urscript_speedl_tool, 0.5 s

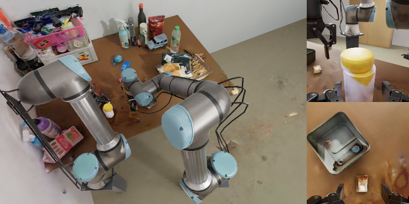R -119 1014 550, 0 100 0, -3 0 -100, 68. L -286 1011 503, 76 37 -53, -57 0 -82, 74. Camera 1055, 0 87 49, 100 0 0

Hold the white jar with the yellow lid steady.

speedl(in_tool([0.000, 0.000, 0.000, 0.00, 0.00, 0.00]), a=5) # right
rq_move(56) # right
speedl(in_tool([0.001, -0.001, 0.007, 0.00, 0.00, 0.00]), a=5) # left
rq_move(38) # left
